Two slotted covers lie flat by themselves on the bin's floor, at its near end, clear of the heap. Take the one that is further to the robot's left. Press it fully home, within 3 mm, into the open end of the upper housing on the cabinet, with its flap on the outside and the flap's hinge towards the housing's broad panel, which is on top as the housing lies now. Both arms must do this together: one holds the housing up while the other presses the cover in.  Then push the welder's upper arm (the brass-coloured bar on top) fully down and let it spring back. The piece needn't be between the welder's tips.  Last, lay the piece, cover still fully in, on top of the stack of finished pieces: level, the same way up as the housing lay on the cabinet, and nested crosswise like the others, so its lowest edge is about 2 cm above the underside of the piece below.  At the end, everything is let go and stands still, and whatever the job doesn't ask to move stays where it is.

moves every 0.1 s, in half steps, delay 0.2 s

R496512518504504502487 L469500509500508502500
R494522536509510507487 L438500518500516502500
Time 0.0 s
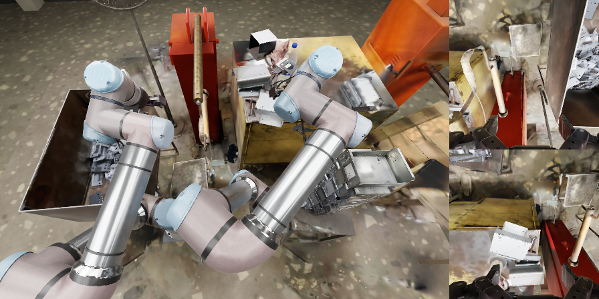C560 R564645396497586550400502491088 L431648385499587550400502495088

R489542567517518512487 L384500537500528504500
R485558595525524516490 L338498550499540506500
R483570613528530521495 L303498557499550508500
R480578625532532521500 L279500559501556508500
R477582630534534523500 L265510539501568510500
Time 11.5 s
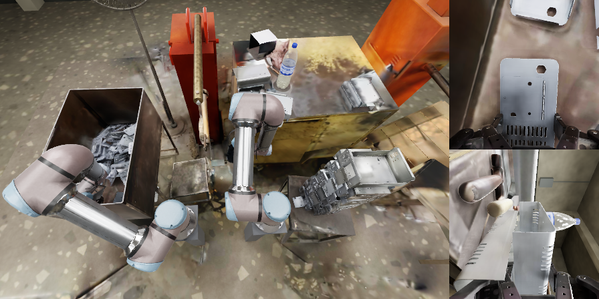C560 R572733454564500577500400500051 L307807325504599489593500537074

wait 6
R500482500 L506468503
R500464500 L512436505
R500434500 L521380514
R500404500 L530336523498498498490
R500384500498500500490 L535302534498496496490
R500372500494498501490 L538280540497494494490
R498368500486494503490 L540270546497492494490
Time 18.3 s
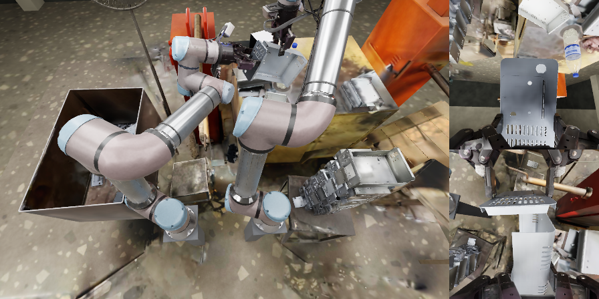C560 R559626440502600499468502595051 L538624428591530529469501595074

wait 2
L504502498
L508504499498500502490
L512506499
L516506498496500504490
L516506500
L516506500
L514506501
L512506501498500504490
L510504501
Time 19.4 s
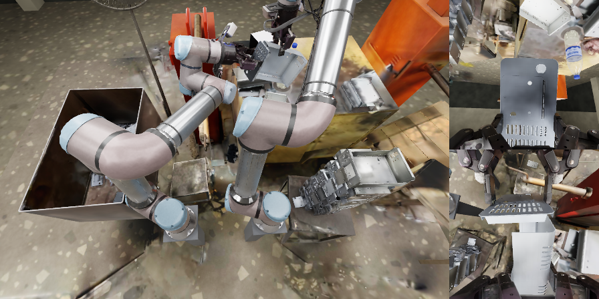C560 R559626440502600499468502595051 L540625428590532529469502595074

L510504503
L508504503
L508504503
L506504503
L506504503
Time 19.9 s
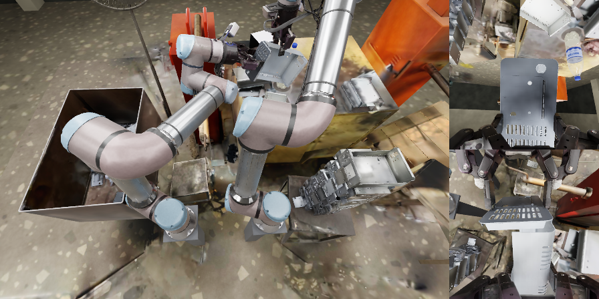C560 R559626440502600499468502595051 L541625429590533529469502595074

L506502503
L506500503
L506498503502500498490
L506498501502500496490
L504500500503500492490
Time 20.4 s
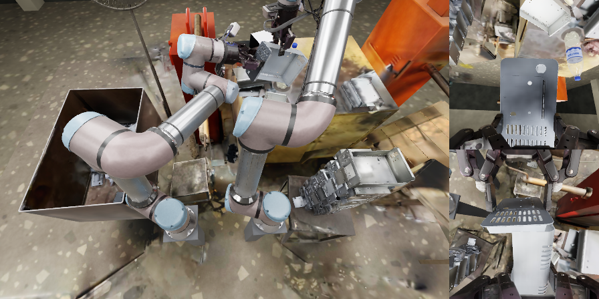C560 R559626440502600499468502595051 L542625429590534529469502595074

L504500500503500492490
L504504500503502492490
L504504500501502494490
L504506500
L504506500
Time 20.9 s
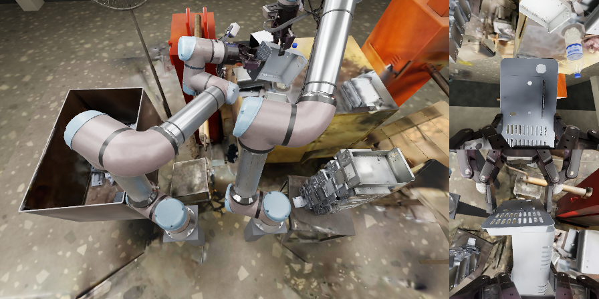C560 R559626440502600499468502595051 L543625430591530529469502595074

L504506500
L504506500
L506506501
L504506500
L504504498
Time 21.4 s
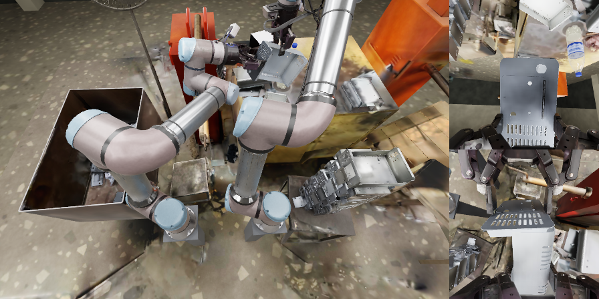C560 R559626440502600499468501595051 L543625430591529529469502595074

L504504498
L502502498
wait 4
L502502498500500498514
L500502498500500498514
L495496491500500498514
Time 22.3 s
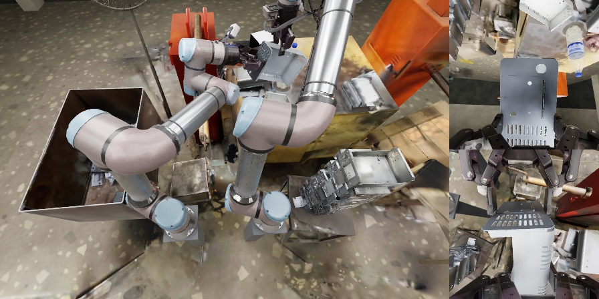C560 R559626440502600499468501595051 L543626430591529529469502595074

L487492485500500500514
L495490469500500502510
L502486456
L515488447
L526490440
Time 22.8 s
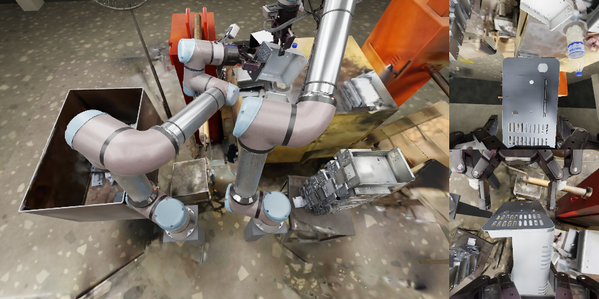C560 R559626440502600499468502595051 L543625429591529529469502595087

L527494450
L526498460500500502500
L519498474
L512500483
L505500490
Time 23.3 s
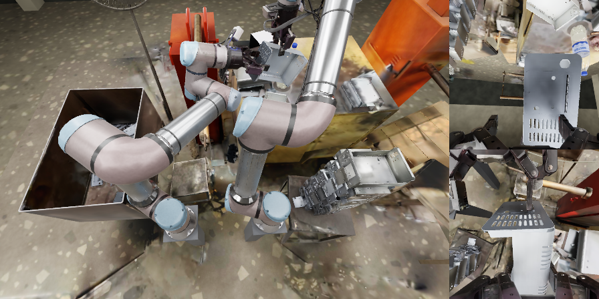C560 R559626440502600499468502595051 L546623421591529529469502595087

L503502494
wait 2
L504502498
L508502501
L510502503
L512504505
L512504505
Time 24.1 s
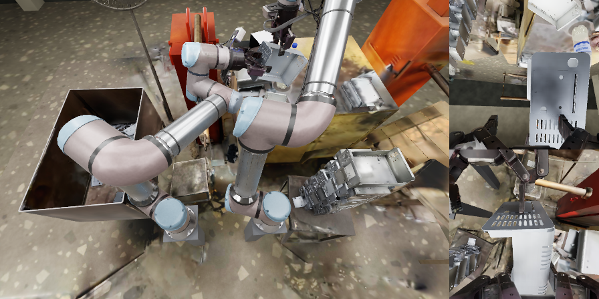C560 R559626440502600499468502595051 L547623420591530529469502595087

L512502505
L512502505
L512502505
L514502505
L514502505
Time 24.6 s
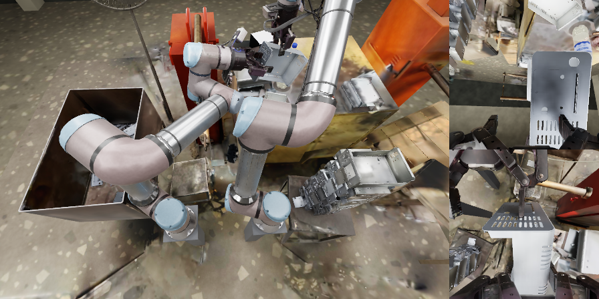C560 R559626440502600499468502595051 L549624420591530529469502595088

L514502505
L514502505
L514502505
R496500500 L514502505
R494500497 L500500500
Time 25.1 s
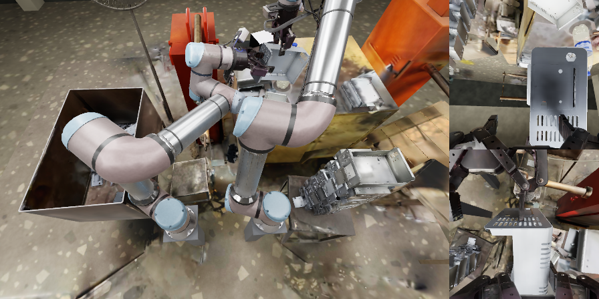C560 R559626440502600499468502595051 L550624421591530529469502595088

R492500497 L500500500
R492500497 L498500498
R492500497 L496500498
R492500497 L494500497
R494500497 L494502497
R494498499 L492500497
R496498500 L492500497
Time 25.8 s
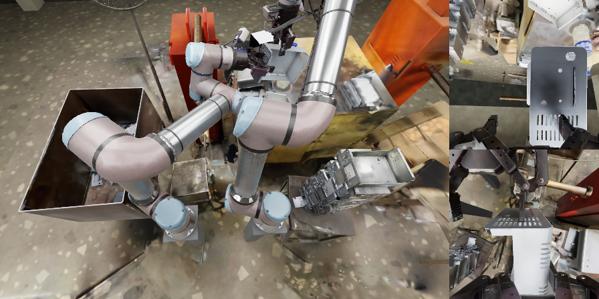C560 R559626440502600499468502595051 L550624421591530529469502595088

L494500497
L492500497
L492498497
L492498499
L492496499
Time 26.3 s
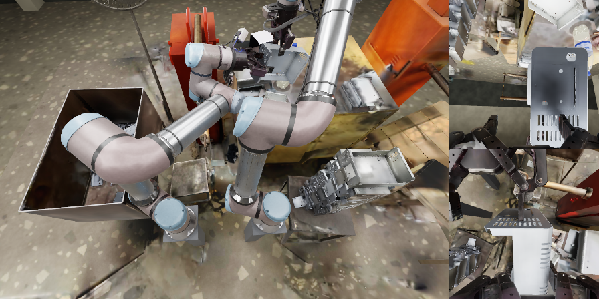C560 R559626440502600499468502595051 L549624420591530529469502595088

L492496499
L492496499
L492496499
L490496499
L490496497
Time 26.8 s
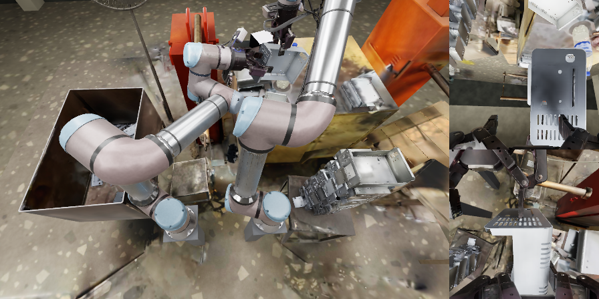C560 R559626440502600499468502595051 L548624420591530529469502595088

L490496497
L490496497
L492496499
L494498499
L496498500
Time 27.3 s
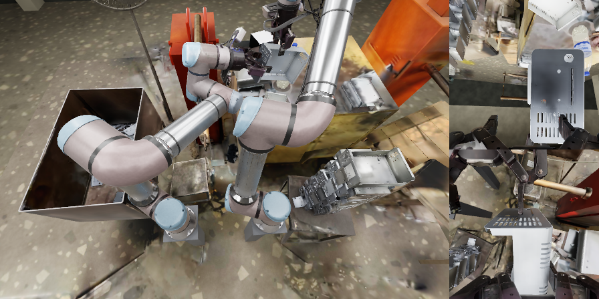C560 R559626440502600499468502595051 L547623420591530529469502595088

hold
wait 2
R528502483502494498490 L478494494500500504460
R555502467504486496490 L461488488499502508460
R603500436507472495490 L428482481496504518460
R641496411509460493490 L400478476495506528490
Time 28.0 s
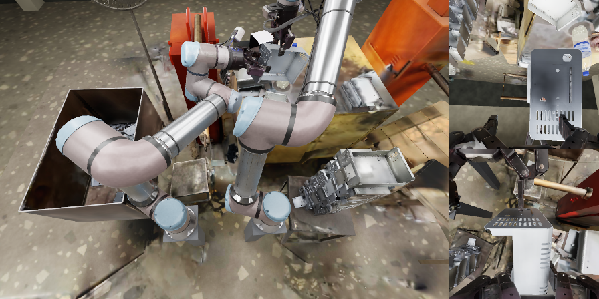C560 R560627440502600499467502595051 L546623419591530529469502595087

R671498394511452491490 L377486482492508539460
R688498382511446491490 L364496489491510549475
R695498373513444491490 L359512500491512555483
R696498365513442491490 L361524508488512559484
R689498354513440489490 L362530515488514561500
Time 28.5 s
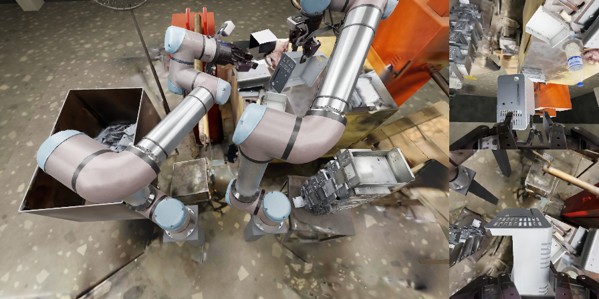C560 R581627427505600504449499586051 L531621417585545525472500596040

R682498345513438489490 L362536519488514563500
R669498332515436489490 L363538523488514565500
R658498321515434489490 L363540523488514565500
R641498309515434487490 L363540525488514565500
R628498300515434487490 L363540525488516565500
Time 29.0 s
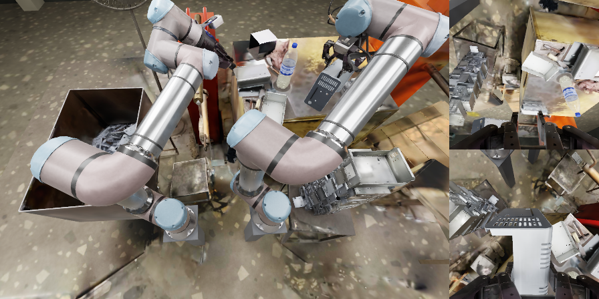C560 R609627406507599512425497566051 L511626420568571517479498598031

R617498292515434487490 L363548523488516565500
R607498288515432487490 L363554523488516565500
R598500285515434487490 L374574516488514559500
R592502282515434487490 L384592511491512553500
R580512279513440489490 L405600503492510543500
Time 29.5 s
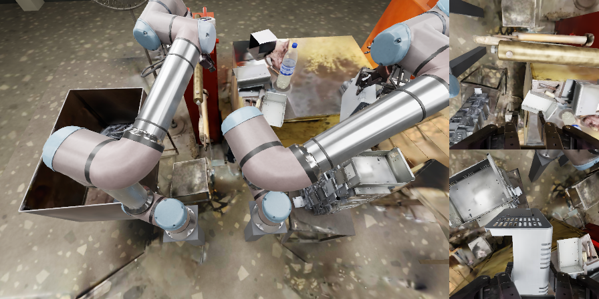C560 R630627376506597522407497536051 L490633423541591507487498599031

R572522276513444489490 L424604499495508534500
R550538294511458491490 L444592496496504524500
R533550310509470493490 L458578496496504518500
R515550349505480494490 L474550497499502510500
R506546380502488496490 L484532498499502506500
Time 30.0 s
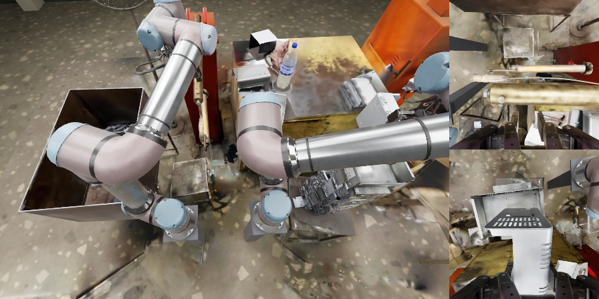C560 R642630343503595530400501507051 L477647424521598502492500600031

R500532422502494498490 L492518499
R499520454 L496508500
R496510476 L498504502
R497504488
R498500496
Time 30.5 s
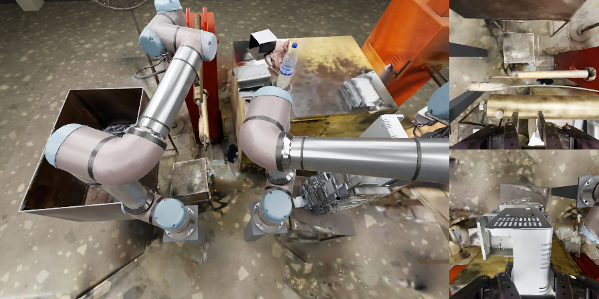C560 R644636326502595532400502500051 L474652423518598501493500600031

hold
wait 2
L500508500
L498516500
L498518500
L498522500
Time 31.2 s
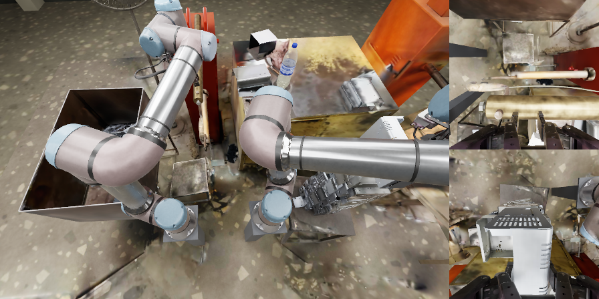C560 R643636325502595532400502500051 L474652424518598501493500600031

L498524498
L500520498
L500522498
L500524498
L500520498
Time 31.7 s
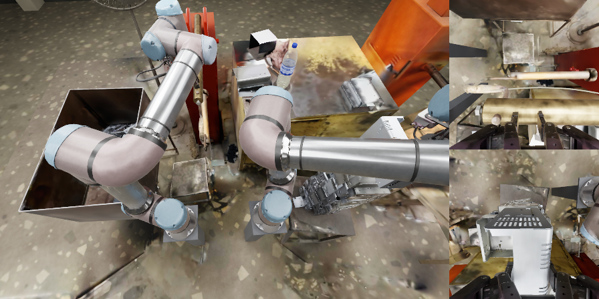C560 R643636325502595532400503500051 L474656424518598501493500600031

L500524498
L500524498
L500522498
L500522500
L500522500
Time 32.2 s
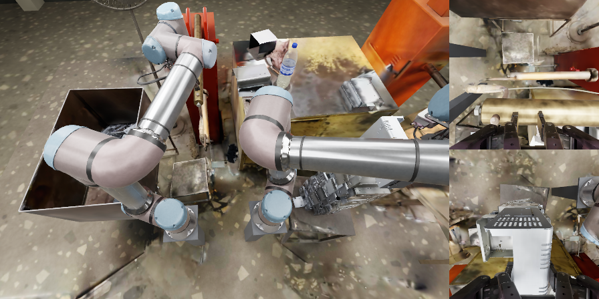C560 R643636325503595532400503500051 L474658424518598501493500600031

L500518500
L500518498
L500516498
L500516498
L500514498
